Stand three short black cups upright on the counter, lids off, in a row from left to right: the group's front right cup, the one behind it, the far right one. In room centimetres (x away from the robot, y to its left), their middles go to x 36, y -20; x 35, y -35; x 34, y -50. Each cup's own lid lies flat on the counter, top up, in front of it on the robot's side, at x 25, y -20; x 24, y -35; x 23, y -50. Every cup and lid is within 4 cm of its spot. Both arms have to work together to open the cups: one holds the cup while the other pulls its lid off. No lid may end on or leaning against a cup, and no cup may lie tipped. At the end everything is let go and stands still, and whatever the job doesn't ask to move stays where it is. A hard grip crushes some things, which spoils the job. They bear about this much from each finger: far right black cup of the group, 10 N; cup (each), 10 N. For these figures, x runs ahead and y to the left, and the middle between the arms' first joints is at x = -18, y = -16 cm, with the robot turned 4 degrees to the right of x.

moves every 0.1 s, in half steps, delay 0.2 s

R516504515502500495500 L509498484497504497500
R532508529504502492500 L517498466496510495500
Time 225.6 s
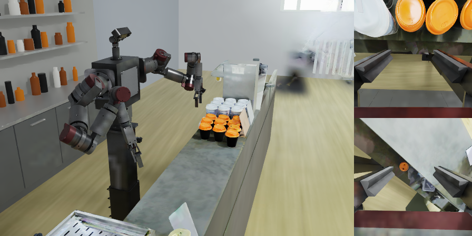C521 R457688586527596490535480409083e408645556 L541686806502600500468501405082e529639850

R557516549506502487500 L532496441493514492500e517476483
R579520569510502481500e532516516 L543494420490520491500e522470479
R589522580511502479500e532520522 L556490409489522487500
R596522580510502475500 L558488398486524486500
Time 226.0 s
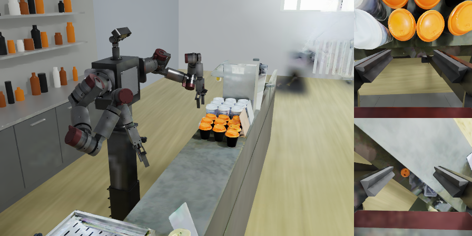C521 R469692596536593494531482407083e413649560 L548685795507600495459498409082e531637847

R596524588512502474500 L557494394486526486500
R593526589511502477500 L559500393486526484500
R590528593513504476500 L557506394486526484500
R587530596514504474500 L555512394486526484500
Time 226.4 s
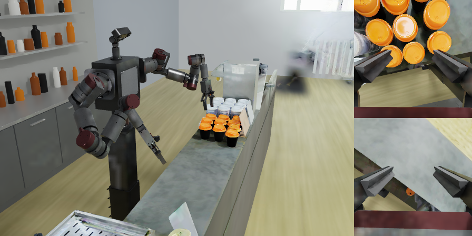C521 R490696613554584499526483405083e418656567 L561684773517597482442495419082e534636839

R581532598513502472500 L554518397486526484500
R577532599513502472500 L552524398486528484500
R574534603513504472500 L552530398486528484500
R571536606513504472500e480556580 L550536398486528484500
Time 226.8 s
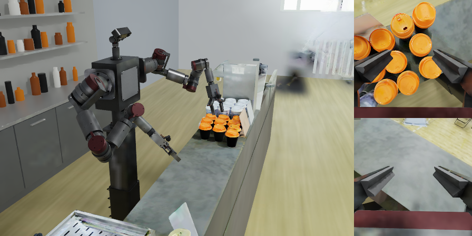C521 R509702634571570505519488403083e418667580 L575686751525591467426496433082e534638832

R565536608514504469500 L544534407486526486500
R561538612516504468500 L540530417488522490500
R556536605512502470500 L525522440491516493500
R554532600511502472500 L514516457493512494500
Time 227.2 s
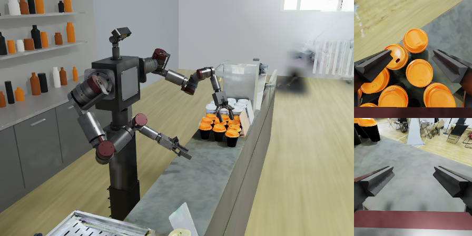C521 R525708656586550509512495401083e414677596 L587692732528584453414500448082e533641827

R538524573508502480500 L502510476497508497500
R524516553504500488500 L494506489
R513510523 L493502494
R502506506 L493502494
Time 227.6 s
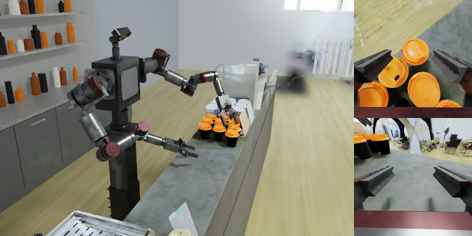C521 R534712672593534510510501401083e412682610 L589694727528581449412501453082e533642824

R501504497 L494502496
R500504496 L495502498
R500506494 L497502497
R502506495 L497502499
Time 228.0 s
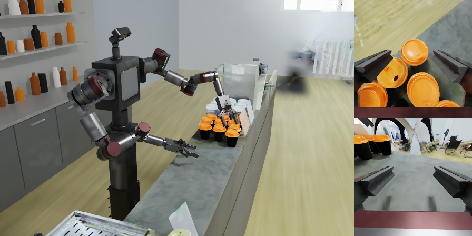C521 R534713673594534510511501401083e412682612 L589694727528581449412500453082e533642824

R501502497
hold
hold
L503516490
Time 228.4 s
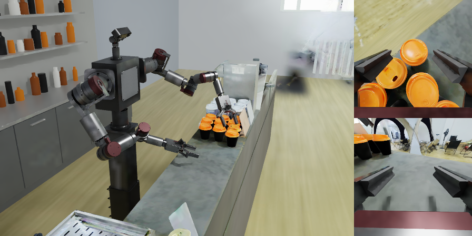C521 R534713673594534510510501401083e412682612 L589694727528581449412500453082e532643823

L506530481
L504534477
L504536477
L504530482
L504522488
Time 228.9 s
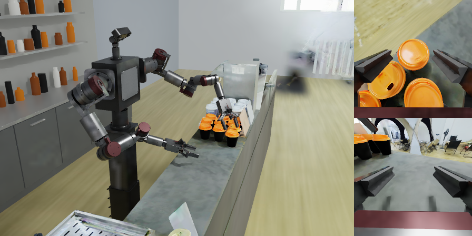C521 R534713673594534510510501401083e412682612 L590701722528581449412500453082e532644820

L504510492
hold
L500500500500500500495
L500500500500500500495
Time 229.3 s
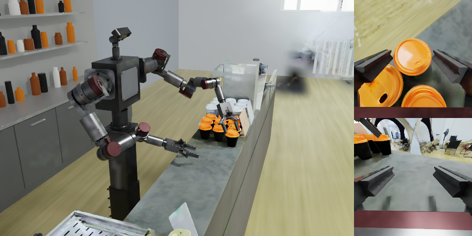C521 R534713673594534510510501401083e412682612 L591704721527582449412500453082e531645818

L500500500500500500489
L501500502500500500489
L500500500500500500489
L500500500500500500489
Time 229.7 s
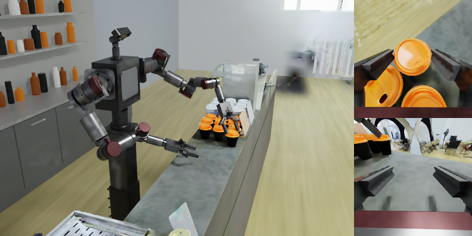C521 R534713673594534510510501401083e412682612 L591704721527582449412500453074e531645818

L500500500500500500495
L500500500500500500495
L500500500500500500495
L500500500500500500505
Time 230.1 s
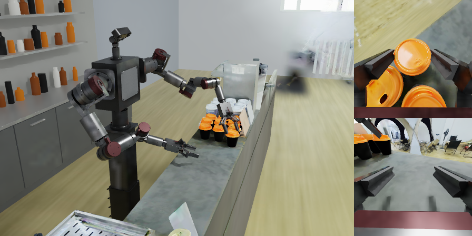C521 R534713673594534510510501401083e412682612 L591704721527582449412500453074e531645818

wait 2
L497482497
L495466493
L481468473
L468478454
L450488433
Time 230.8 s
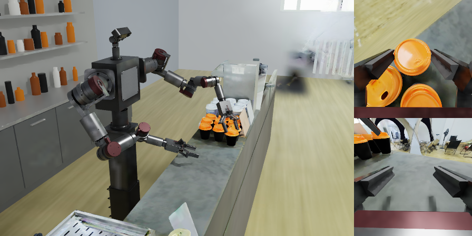C521 R534713673594534510510501401083e412682612 L589700719527582449412500453074e532644815

L440494420
L430498409
L423498402
L421500397
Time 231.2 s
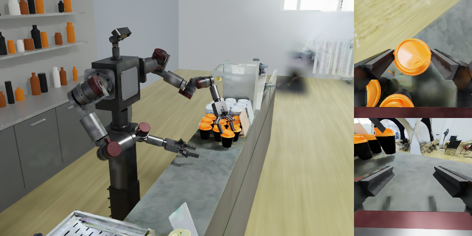C521 R534713673594534510510501401083e412682612 L577698703527582449412500452074e530643805

L421500395
L421500401
L425498406
L444508429
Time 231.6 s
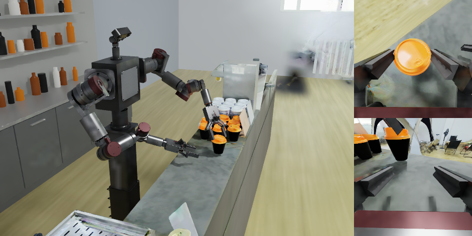C521 R534713673594534510510501401083e412682612 L561699683527582449412500453074e524643789

L460516451
L481520477
L493522492
L499514498
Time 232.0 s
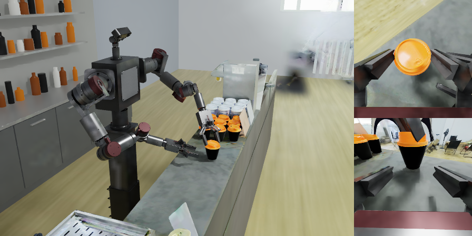C521 R534713673594534510510501401083e412682612 L553702672527581449411500453074e519642780

L498504501e504494500
Le506492500
hold
hold
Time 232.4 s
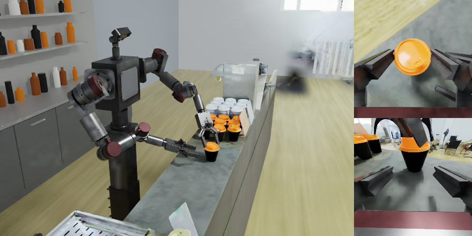C521 R534713673594534510510501401083e412682612 L553704671527582449411500454074e518642779

hold
R517502500
R537504501
R550506503
R555510505
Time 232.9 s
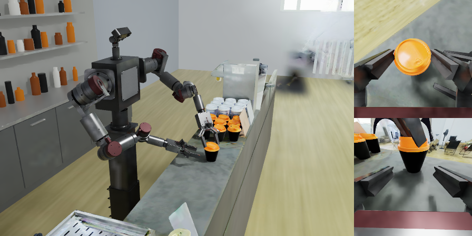C521 R538714672594534509510500401083e415681613 L553704671527582449411500454074e518642780

R553510506
R550510507
R543510507
R537508508
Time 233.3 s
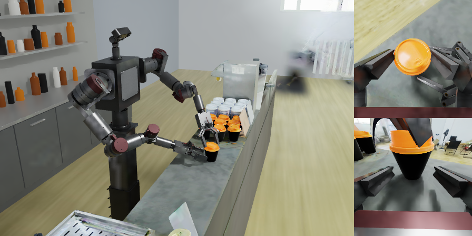C521 R549717673594534509510500401083e422679616 L553704671527582449411500454074e518642780

R519502506499500498495
R506498504499500498495
R501500502500500500494
R500502500500500500494
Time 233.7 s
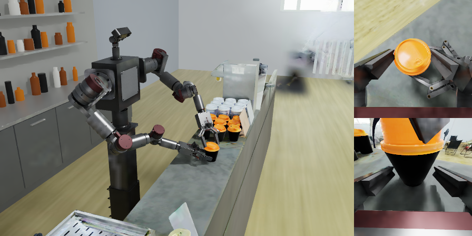C521 R553718674594534510510500401079e426677619 L553704671527582449411500454074e518642780

R500500500500500500494
R500500500500500500494
R500500500500500500494
R500500500500500500494
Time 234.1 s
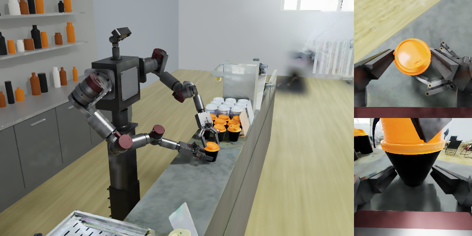C521 R553718674594534510510500401072e426677619 L553704671527582449411500454074e518642780

R500500500500500500495
R500500500500500500495
hold
R500500500500500500507
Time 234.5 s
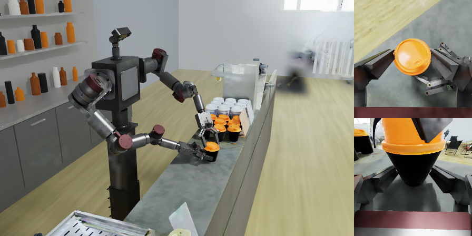C521 R553718674594534510510500401070e426677619 L553704671527582449411500454074e518642780

hold
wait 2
L499500498495500510500
L497498497492500518500
L497496499489498521500
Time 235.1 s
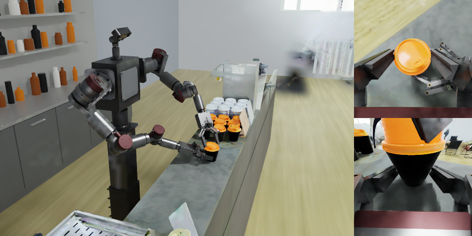C521 R553718674594534510510501401070e426677619 L553704671525582448411498455074e519642780

L498494501489498521500
L501494502489498521500
L501492502489498523500
L503492501491498521500
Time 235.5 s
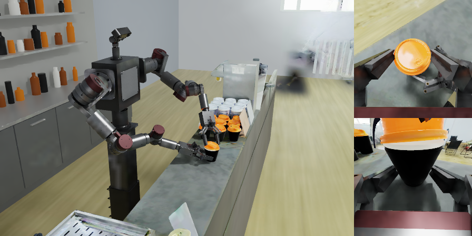C521 R553718674594534510510500401070e426677619 L553702671513580441413481455074e522641783

L503490501492498518500
L503484501496500508500
L503480501
L502480499509500484500
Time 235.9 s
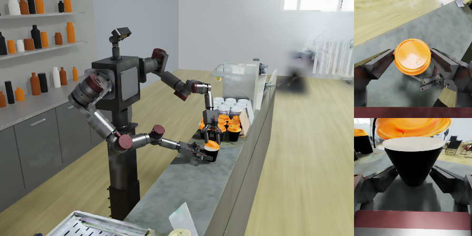C521 R553718674594534510510500401070e426677619 L553701672504578437416468455074e523640785

L502482499515500471500
L499484496518502461500
L497490499521502458500
L497494497512502474500e492482479
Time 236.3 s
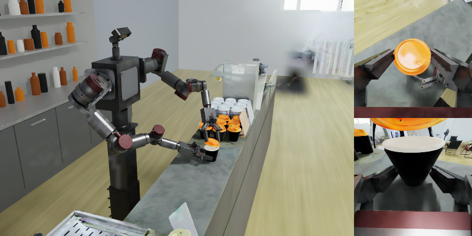C521 R553718674594534510510500401070e426677619 L554697672519581445413488452074e523638782

L499496496502502493500e502488495
L504498500
hold
hold
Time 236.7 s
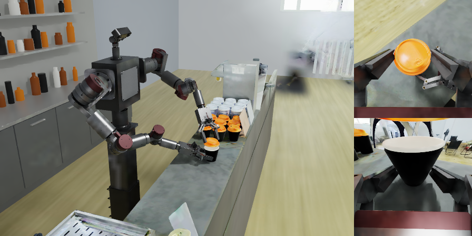C521 R553718674594534510510500401070e426677619 L552697672527582449412500453074e521637779

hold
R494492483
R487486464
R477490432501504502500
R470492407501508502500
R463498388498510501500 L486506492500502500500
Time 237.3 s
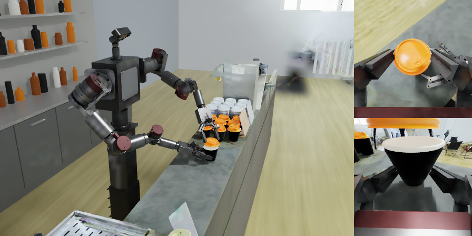C521 R551715668594533510510500401070e423678612 L552697672527582449412500453074e521637779

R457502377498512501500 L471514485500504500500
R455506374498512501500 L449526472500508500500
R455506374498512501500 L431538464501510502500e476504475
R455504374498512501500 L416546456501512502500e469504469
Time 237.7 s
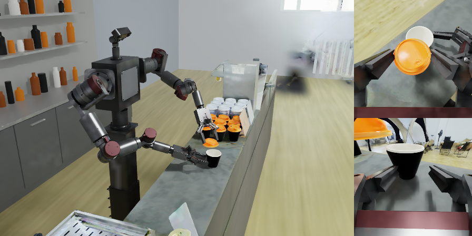C521 R542714644594533502503500400067e414678599 L548699669526581448410500456074e520637778

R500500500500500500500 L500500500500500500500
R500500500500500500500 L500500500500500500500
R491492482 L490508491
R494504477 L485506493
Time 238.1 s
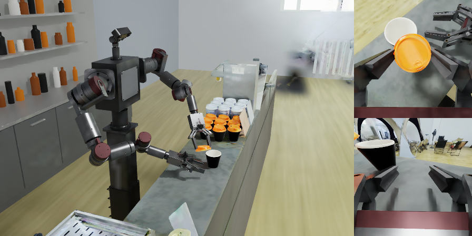C521 R539713635594533500500501400067e407677591 L542703665524582448409500458073e517638775

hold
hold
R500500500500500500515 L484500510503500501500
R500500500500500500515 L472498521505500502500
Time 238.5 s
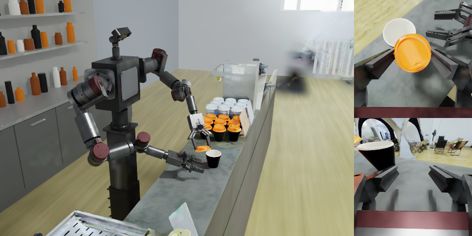C521 R538715631594534498498500400067e406677590 L539704664523582447408500460073e516638774

R500500500500500500510 L459514534517502506500
L451532541528504511500
L447538536530504512500
L448542532531502514500e464458447
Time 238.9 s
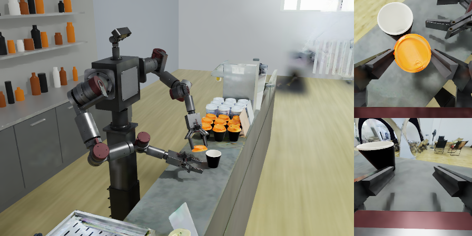C521 R538715631594534498498500400081e406677590 L532708671518589458408500461073e515636772

L456546525526502512500e458464449
L468544518520502508500
L479538508510500505500
L487528499
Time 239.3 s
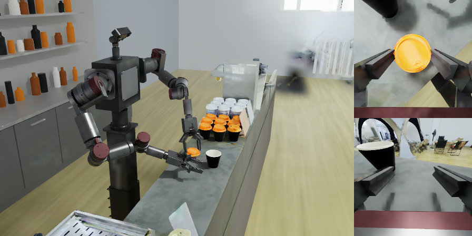C521 R538715631594534498498500400081e406677590 L524718678510597476407500462073e508631764

L496522500
L498522501e491496493
L498512501e493492494
hold
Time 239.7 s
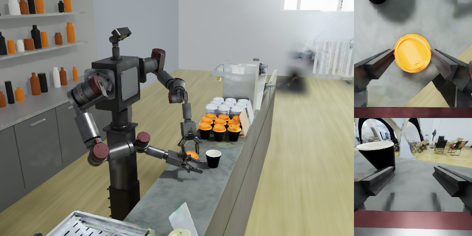C521 R538715631594534498498500400081e406677590 L521724677509597477407500462074e504632761

L500500500502500499514e493496494
L500502500502500499510e493496494
L497500499500502500507
hold
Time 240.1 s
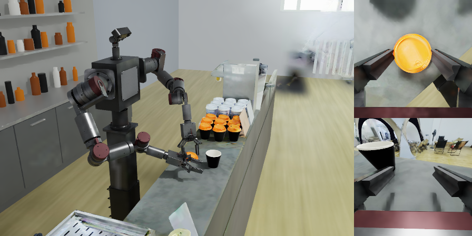C521 R538715631594534498498500400081e406677590 L522724678509597478408500462081e503631760

hold
hold
hold
hold
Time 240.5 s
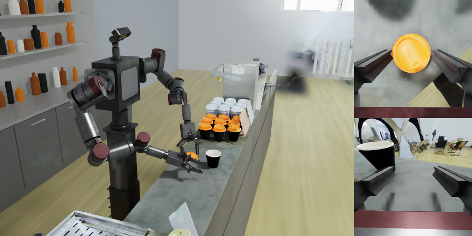C521 R538715631594534498498500400081e406677590 L522724678509597478407500462082e503631760

hold
R487496511500496500500 L500480500
R476494522500492500500 L501458502
R478494538500486500500 L508432510497498499500
R483494553501482502500 L515416518497494497500
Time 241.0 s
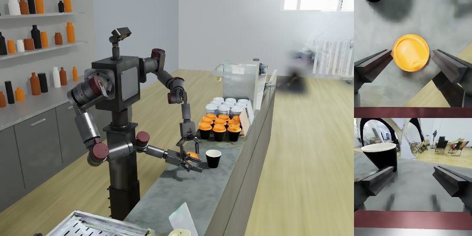C521 R536713633594533500500500400081e406677589 L521720678509597478407500463082e507629762

R498496563501480502500 L541424549491488493500
R513494570500480500500 L559438574485482488500e603490600
R516494554500484500500 L578452597484476487500e594500617
R513494540500488500500 L582456602484474485500
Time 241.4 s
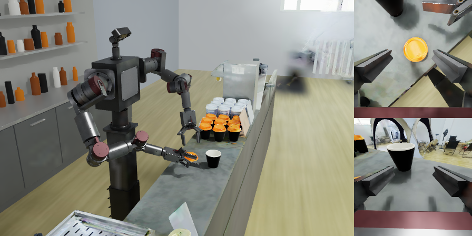C521 R534712646593534514515500401081e408675586 L526704686515595471411500454082e520626774

R507496519 L570466591486480486500
R504496505 L560474580488484490500
L547482564491486493500
L539488554493488494500
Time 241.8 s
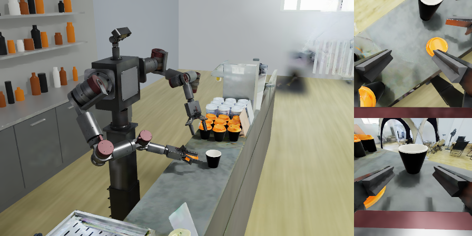C521 R536712651592534519520500402081e412674586 L540696705529589465419503441082e533627795

L546488566491486493500
L562488588488482492500
L572496603488480492500
L578504612488480492500
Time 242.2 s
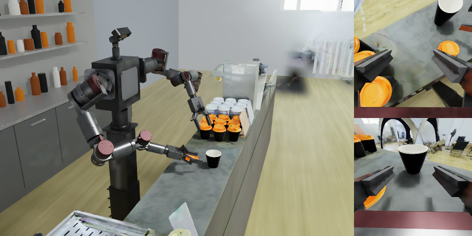C521 R536712651592534519520500402081e412674586 L550692719538584462426502432082e536631812

L572510608490482491500
L567516601493484492500e470526615
L549514576494490496500e472522585
L529514555497492499500
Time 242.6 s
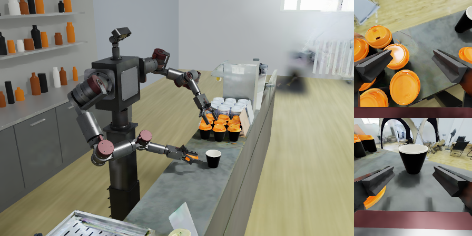C521 R536712652592534519520500402081e412674586 L565692739548578460435501424082e534634834

L515508529
L503504509
hold
hold
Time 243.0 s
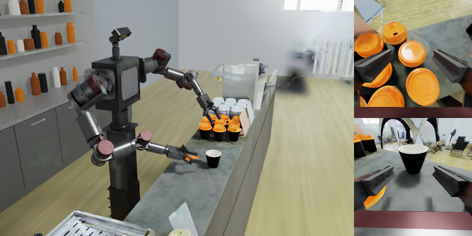C521 R536712652592534519520500402081e412674587 L569694746550577461438500422082e531636844

hold
R517508505
R533516507
R545516513
R552518515
R550514515
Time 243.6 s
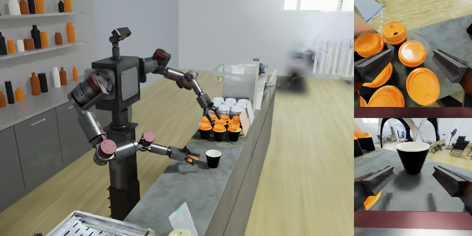C521 R542715653592535519520500402081e416674589 L569694746550577461438500422082e531636844

R548512514
R543510512
R536508512
R520504508500500500495
